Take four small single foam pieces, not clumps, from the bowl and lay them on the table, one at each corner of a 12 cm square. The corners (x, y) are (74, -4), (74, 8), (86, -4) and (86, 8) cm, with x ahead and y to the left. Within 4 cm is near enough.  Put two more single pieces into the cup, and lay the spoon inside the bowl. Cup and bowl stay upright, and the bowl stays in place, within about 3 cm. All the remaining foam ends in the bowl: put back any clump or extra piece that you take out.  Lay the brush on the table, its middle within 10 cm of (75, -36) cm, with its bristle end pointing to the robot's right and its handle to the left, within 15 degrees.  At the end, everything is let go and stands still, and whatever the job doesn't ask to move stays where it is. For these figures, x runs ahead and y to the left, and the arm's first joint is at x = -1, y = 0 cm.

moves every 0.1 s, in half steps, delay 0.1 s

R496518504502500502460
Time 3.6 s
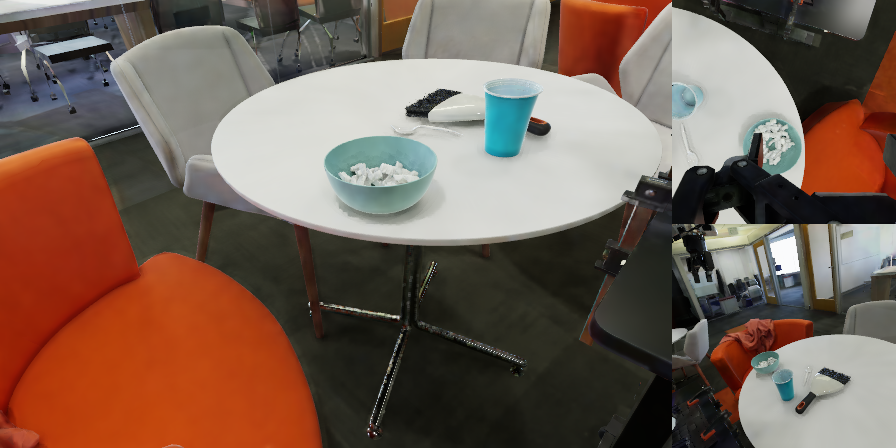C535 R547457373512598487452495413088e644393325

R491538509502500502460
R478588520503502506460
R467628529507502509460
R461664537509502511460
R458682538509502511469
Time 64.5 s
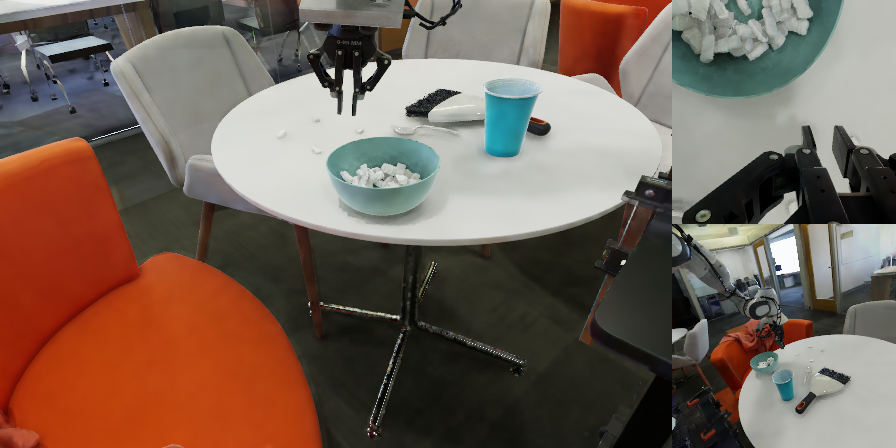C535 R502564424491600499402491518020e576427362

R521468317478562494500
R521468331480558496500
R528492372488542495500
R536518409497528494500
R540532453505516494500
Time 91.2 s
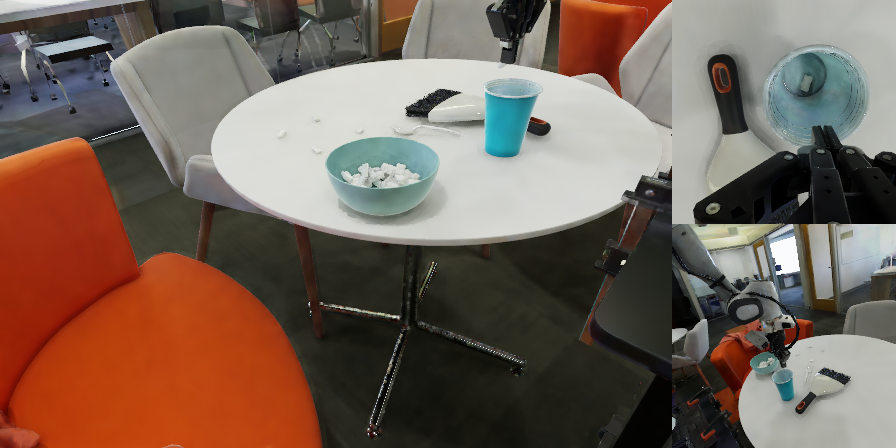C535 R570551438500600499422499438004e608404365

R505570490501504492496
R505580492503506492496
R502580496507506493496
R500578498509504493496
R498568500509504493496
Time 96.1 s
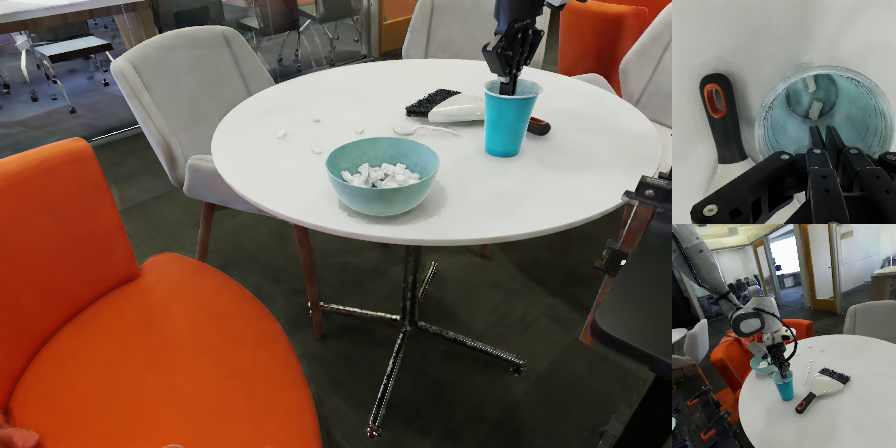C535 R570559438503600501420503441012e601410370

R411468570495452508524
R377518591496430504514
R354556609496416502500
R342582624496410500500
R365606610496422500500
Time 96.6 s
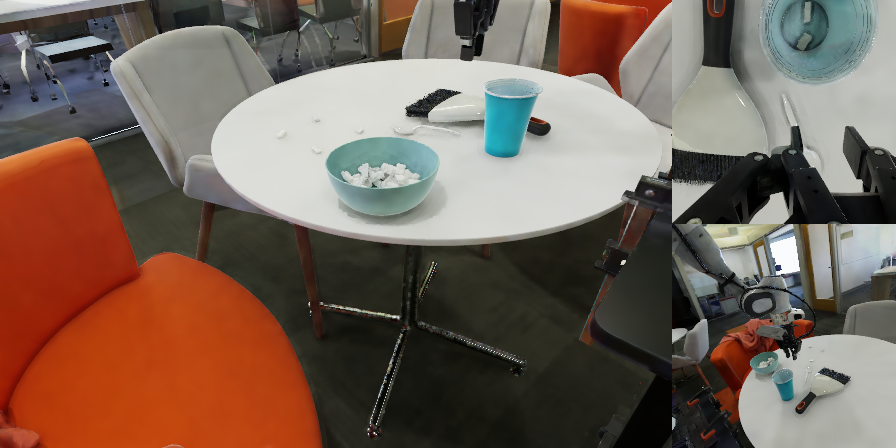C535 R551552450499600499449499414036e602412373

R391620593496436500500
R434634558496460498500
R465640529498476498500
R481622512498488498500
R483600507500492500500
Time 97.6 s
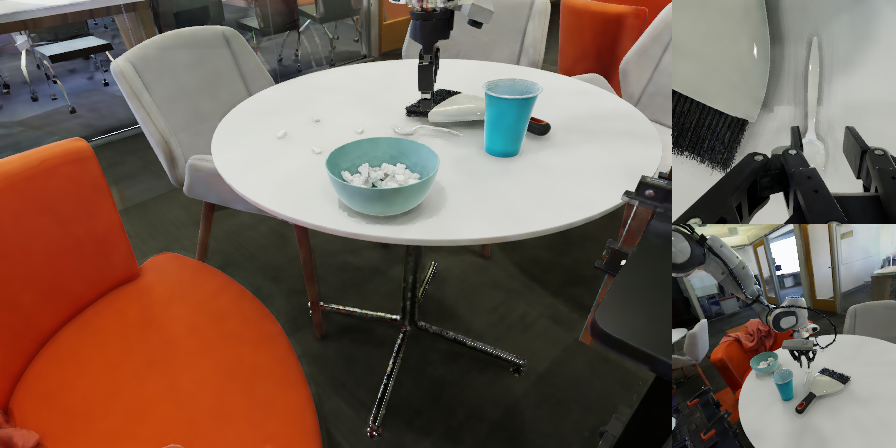C535 R541575459502600497474498404036e591433387

R485526509
R487524507
R489520507
R493512505
R496504504
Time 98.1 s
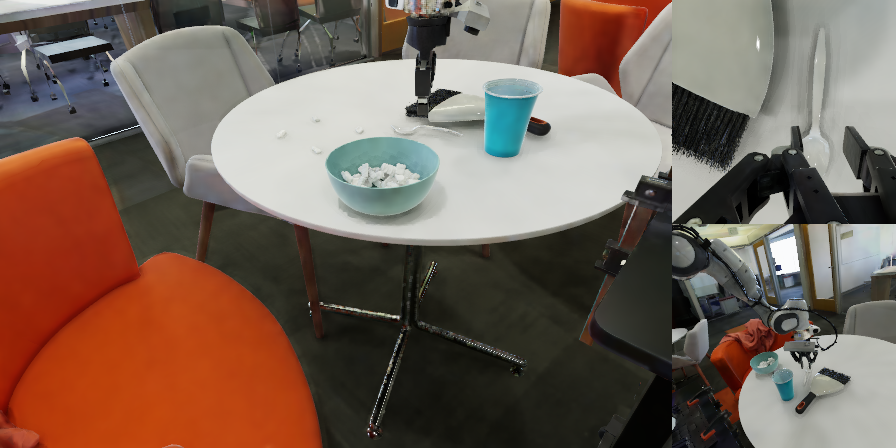C535 R539579460501600497476498403036e590436389

hold
R498494498
R500494496
R500496496
R502496496
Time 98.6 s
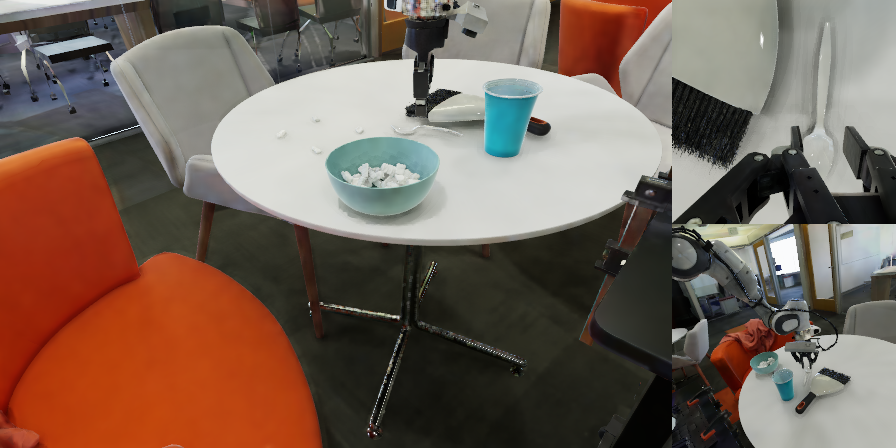C535 R539579461501600498476498403036e590437389

R502496496
R502496496
R502496496
R502496496
R503496494
R502496496
R502496496
R502496496
R503496494
R503498494
R502498496
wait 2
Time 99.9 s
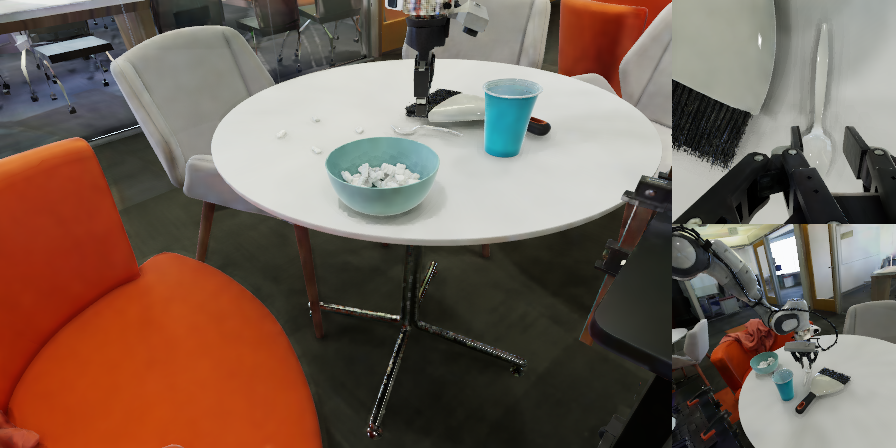C535 R539578460501600497475498403036e590436389

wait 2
R502508498
R502512498
R504518496500502498500
R504522498
R504524500
R504528502
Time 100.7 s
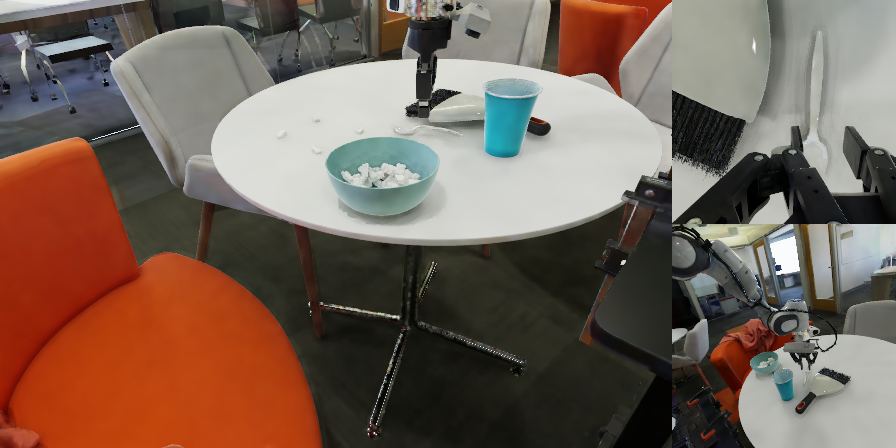C535 R540580459501600496475497403036e590436389

R501530506
R501534508504504500500
R501536508504504500500
R501536508
R501538508
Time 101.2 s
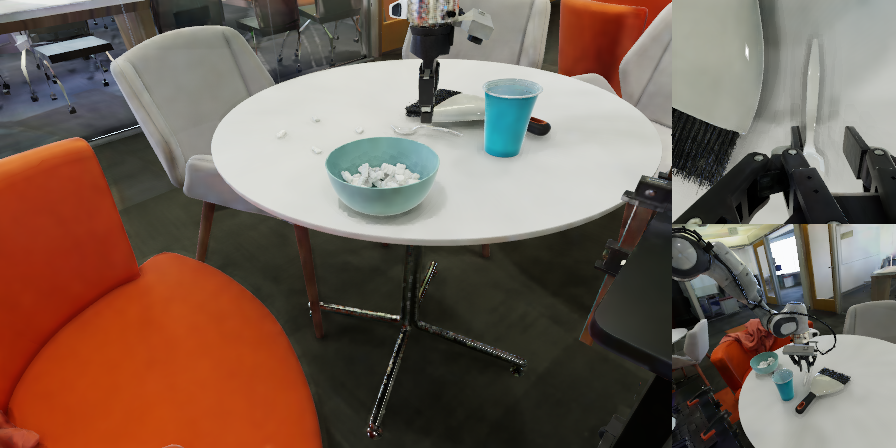C535 R541582457502600496475496403036e590437389

R499536510
R499536510506504501500
R497530512
R497528512
R497526512
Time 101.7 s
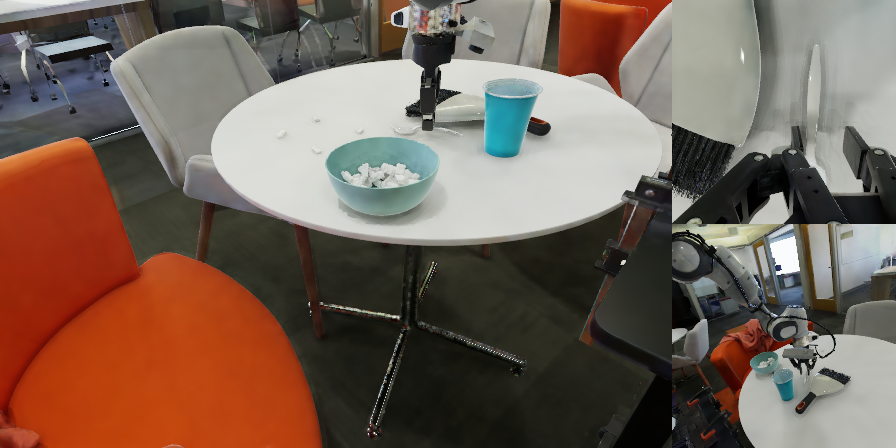C535 R542585457501600497475497403036e589438390

R497522512
R495520512
R495518512
R495518512
R495516512
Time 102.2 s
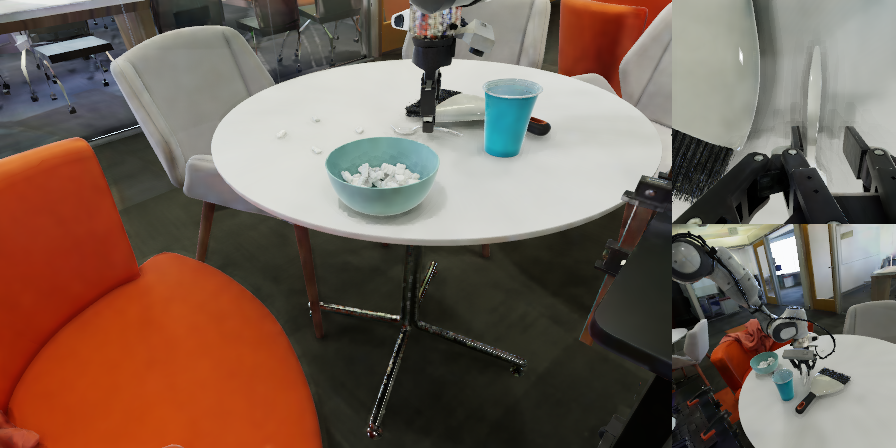C535 R542586457501600497475497403036e589439390

R495516510
R495512510
R495506510
R495502508
R497500506
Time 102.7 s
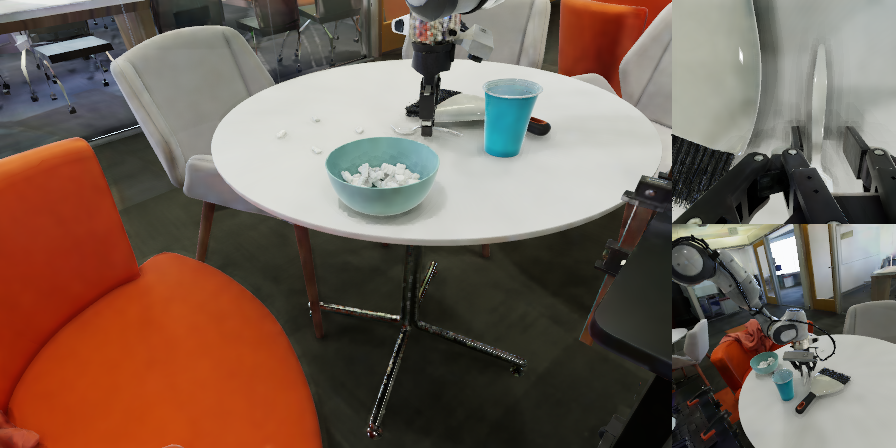C535 R542589458501600498473498404036e589441390

hold
hold
hold
hold
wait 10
R502498498498498500464
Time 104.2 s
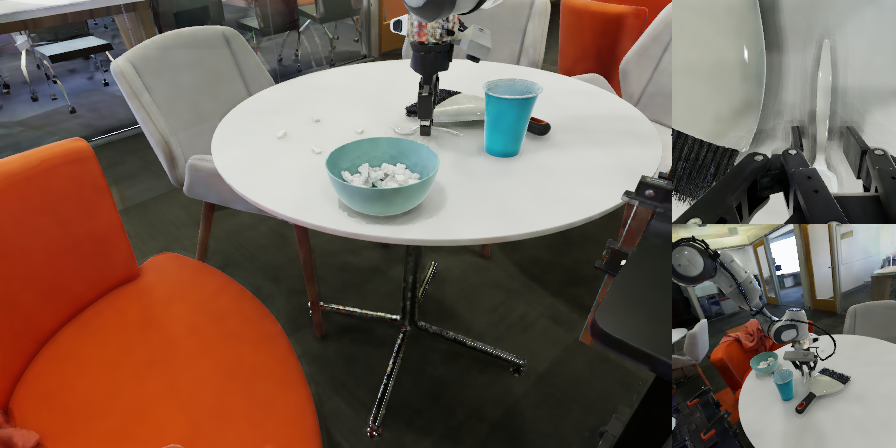C535 R541589458501600499473499404036e588441390

R502498500500498500464
R500498500500498500468
R500498500500498500478
R500498500500498500488
R500498500500498500493
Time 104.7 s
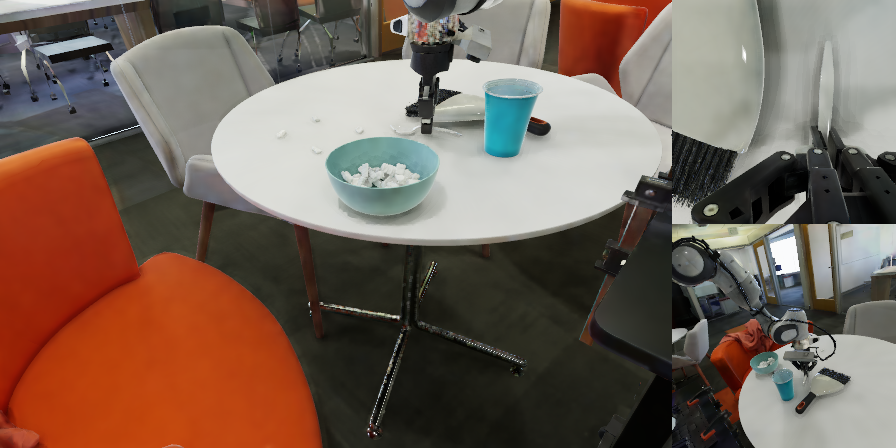C535 R542589458501600498473499404007e588441390

R500498500500498500493
R500498500500500500493
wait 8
R498478504
R495460508
R491422513498500502493
R486390519
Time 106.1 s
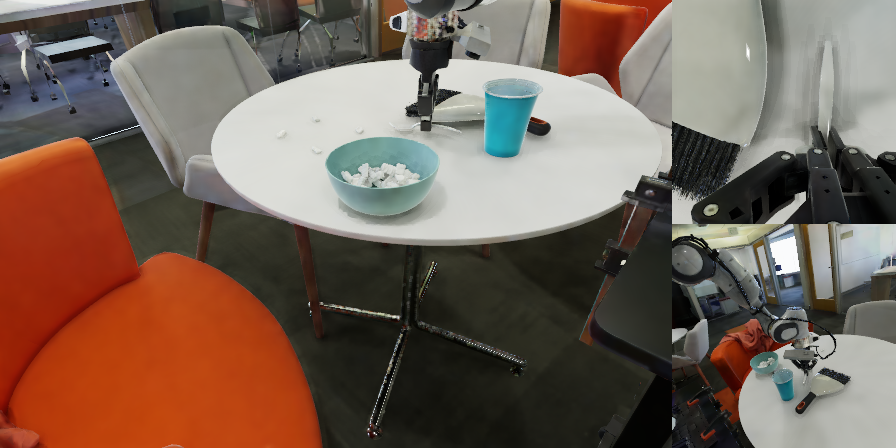C535 R541585459501600498473499404007e589438389

R484370517498500502493
R483362512498502504493
R473394467498506502493
R463430424496510502493
R449468371496516500493
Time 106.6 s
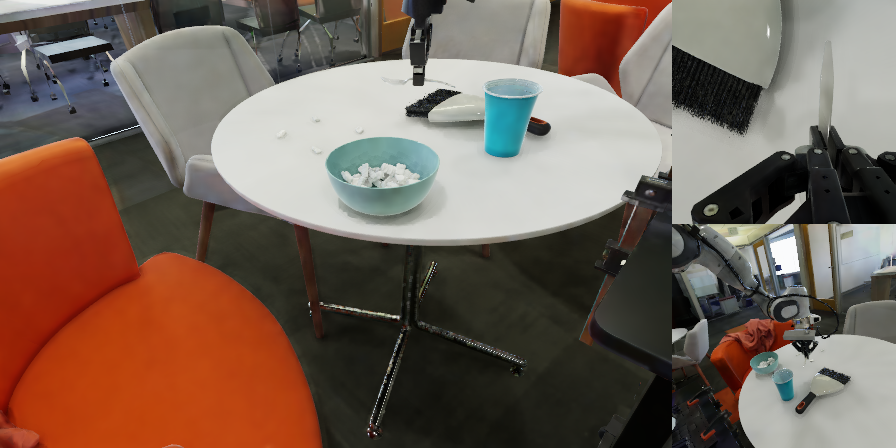C535 R536562461499600497472497404007e592428384

R439492334496520500493
R432498315498522500493
R432496315500524500493
R436494319502524502493
R438490326502526504493
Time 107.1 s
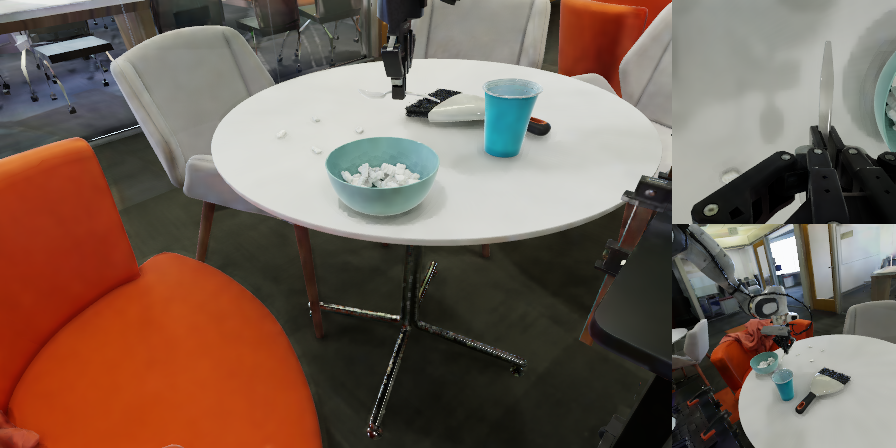C535 R522562429501600494462495408007e588421372

R442492338502526504493
R448494347502524504493
R466518384502520504493
R485542418504514502493
R506568454504510502493
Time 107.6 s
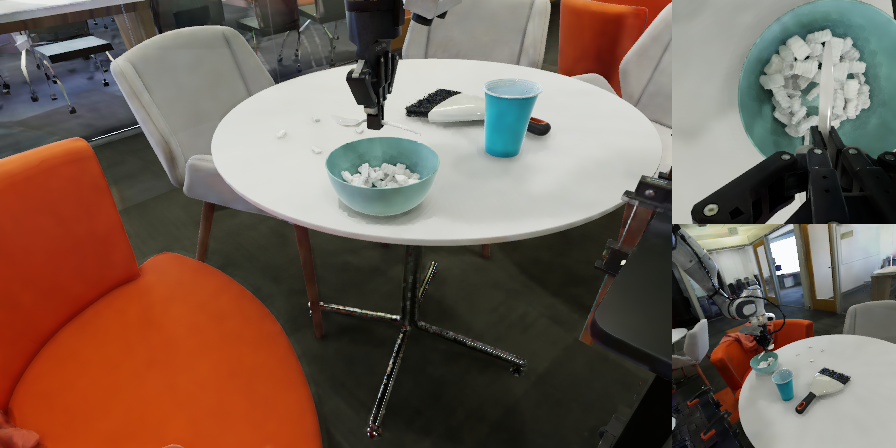C535 R512563402502600495454496412007e583418361

R516586481506508503493
R514584495506506501493
R510576501506506501493
R502552502506504503493
R493530505506504503493
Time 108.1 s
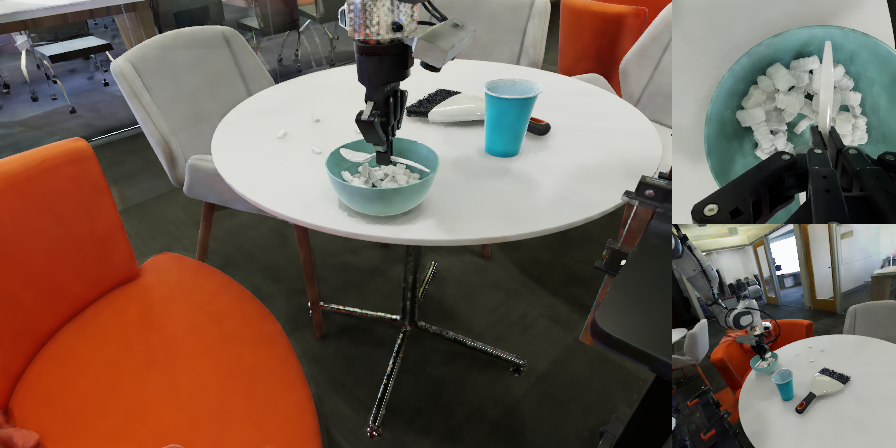C535 R515574398503600496453498412007e580421361

R491516507504504502523
R491508507504504502523
R491508509504504504521
R491508507504504502511
R493508505
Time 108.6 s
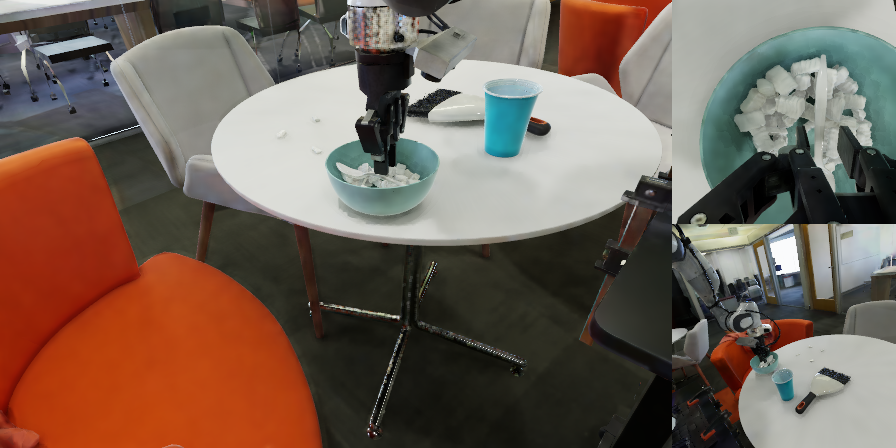C535 R515576398502600497452498412030e578423361

R494510503
R494508501
R496506502
hold
hold
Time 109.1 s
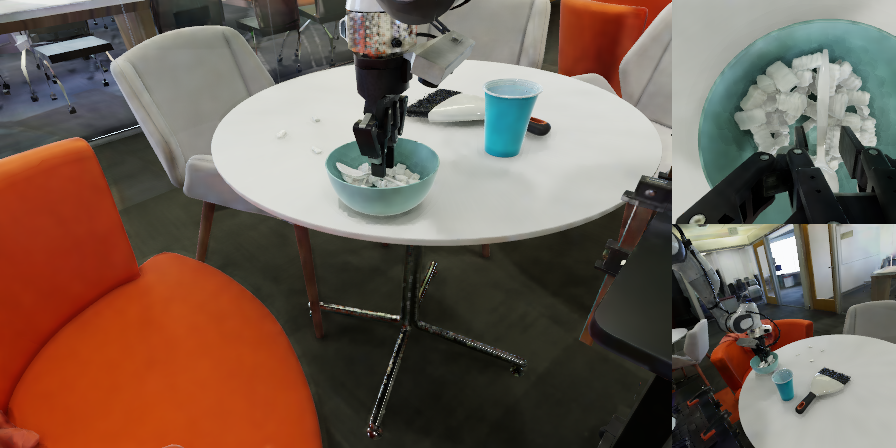C535 R514577399502600498451499413030e577424361

hold
hold
hold
hold
hold
hold
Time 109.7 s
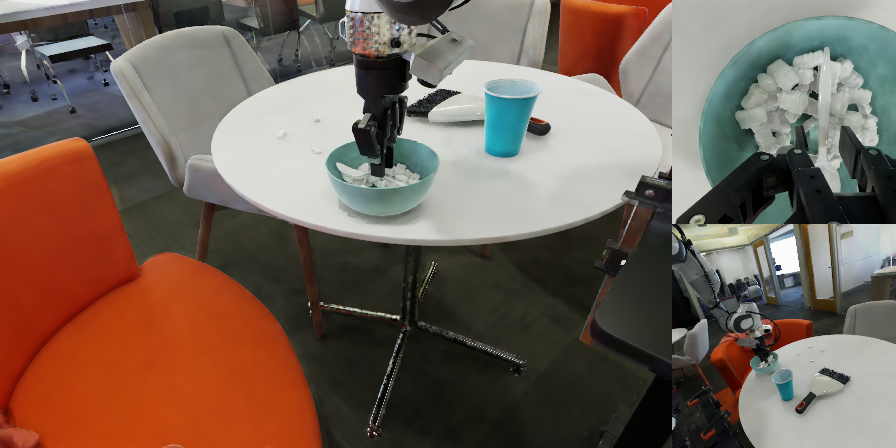C535 R514577399502600498451499413030e577424361

hold
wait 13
R496474502498502502500
R492450503
R494402518496502504526
R499360530491504505526
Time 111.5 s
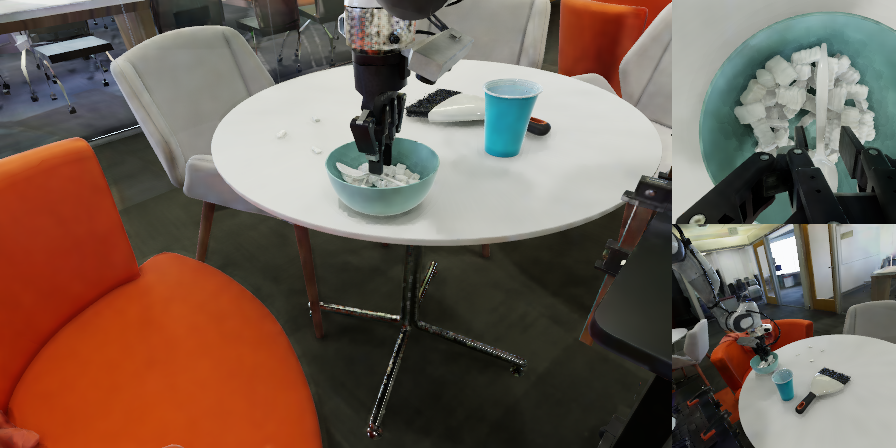C535 R513573399501600498451498413033e580421361

R544362564493504505522
R590382593496502504512
R631414610
R652440616
R656458617
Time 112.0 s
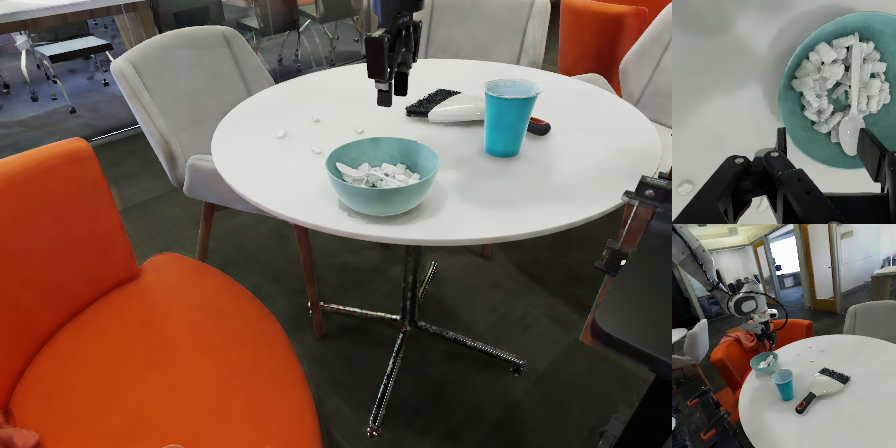C535 R522554415498600496450495414056e592411362

R652468614
R646482616494506495500
R642494617493514491500
R636510621489520489500
R627524628489524487500
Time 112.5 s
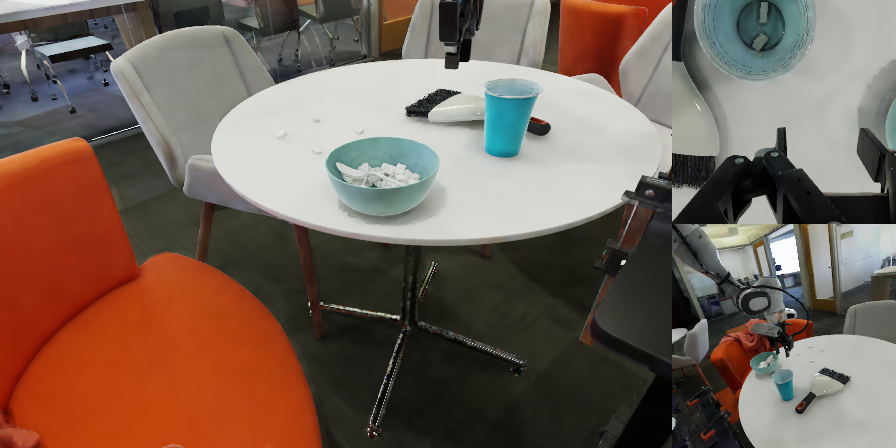C535 R554550440501600493445494417056e603409370

R620544637487526485500
R616560643488526483500
R599576627488522483500
R584588612489518485500
R554602569493510487500
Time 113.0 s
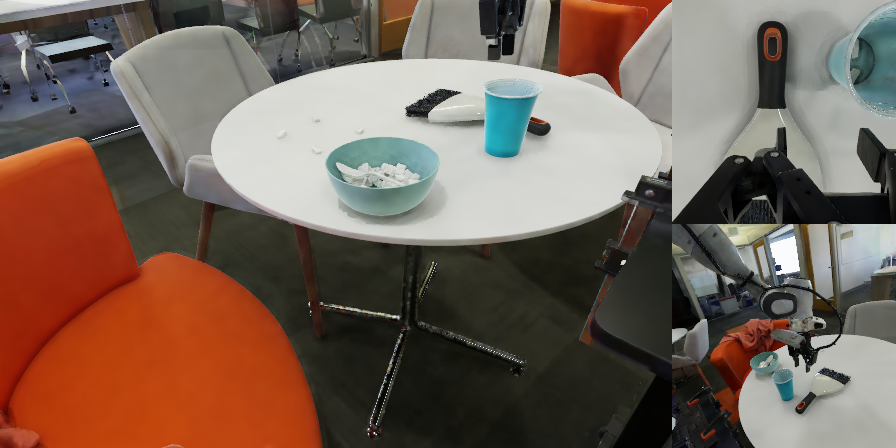C535 R577557461507599484432493427056e604417382

R531612537497504488500
R513602513499500490500
R503586508501498492500
R499556514503498494500
R498530520504500496500
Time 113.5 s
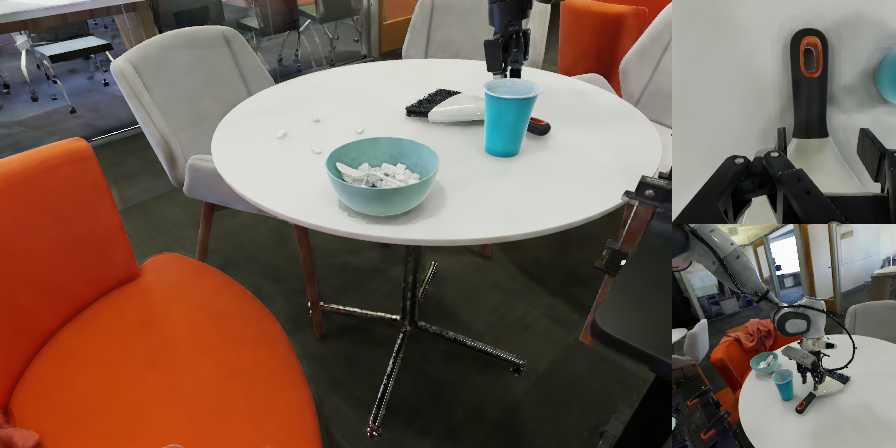C535 R581573462512597481431494428056e601428390

R498514522506500497500
R500506522506502499500
R500506520506502499500
R502508518
R503508514
